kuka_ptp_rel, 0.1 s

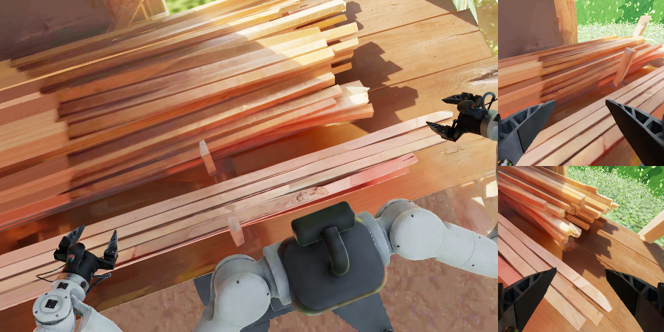R joints -151 -40 164 -101 29 20 70, 276 -507 246, 62 34 -70, 57 -81 12, 80. L joints 146 -44 -171 -100 -32 28 -79, 253 507 309, 71 -40 -58, -49 -87 -1, 80. Camera -4 181 1514, 24 -8 -97, -33 -94 0

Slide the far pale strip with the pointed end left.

R: PTP_REL {A1 -1.27, A2 3.96, A3 -0.76, A4 5.03, A5 -1.34, A6 -4.37, A7 0.96}
